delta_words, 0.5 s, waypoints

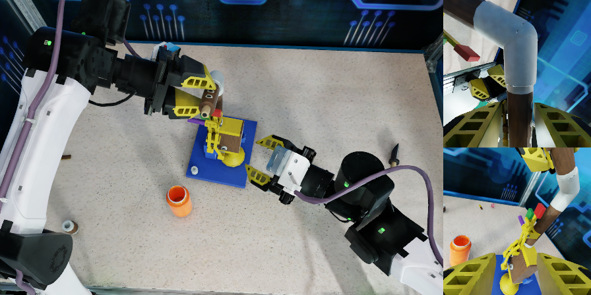R 66 559 245, -83 17 53, 42 -41 81, 39. L -23 463 311, 93 37 -5, 35 -83 43, 30. Camera 826, 1 90 43, 100 -1 0

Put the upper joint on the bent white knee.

R right 0 tipaway 0 close 1 L down 1 near 3 tipnear 1 cw 1 tipright 1 close 30
